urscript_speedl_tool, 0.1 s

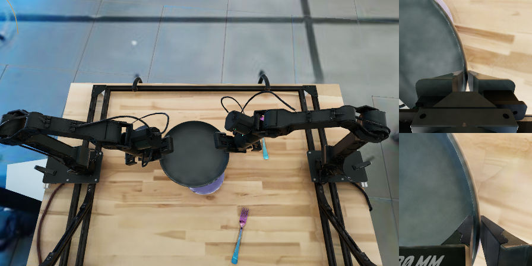R 102 904 330, -48 88 -6, 87 48 9, 6. L -135 902 304, 47 88 5, -88 47 -11, 7. Camera 1030, 0 91 40, 100 0 0

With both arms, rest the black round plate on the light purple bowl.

speedl(in_tool([-0.052, 0.024, -0.010, 0.00, 0.00, 0.00]), a=5) # right
rq_move(255) # right
speedl(in_tool([0.054, -0.025, 0.011, 0.00, 0.00, 0.00]), a=5) # left
rq_move(255) # left
